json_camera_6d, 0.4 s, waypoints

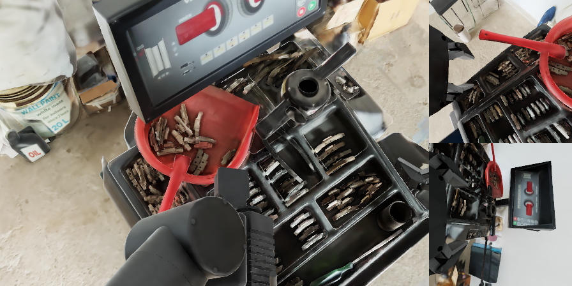R 329 -11 737, -68 -51 52, 71 -64 30, 107. L -14 215 690, -26 42 87, 97 13 22, 59. Camera 809, 1 -43 -90
{"right": {"position": [0.329, -0.011, 0.737], "rotation": [-0.173, -0.574, -0.800, 0.708, -0.637, 0.305], "gripper": 0.107}, "left": {"position": [-0.014, 0.215, 0.690], "rotation": [0.016, -0.897, 0.442, 0.966, 0.127, 0.224], "gripper": 0.059}}

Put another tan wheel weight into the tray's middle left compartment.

{"right": {"position": [0.329, -0.011, 0.737], "rotation": [-0.173, -0.574, -0.800, 0.708, -0.637, 0.305], "gripper": 0.107}, "left": {"position": [-0.011, 0.224, 0.681], "rotation": [-0.030, -0.918, 0.395, 0.975, 0.060, 0.212], "gripper": 0.060}}
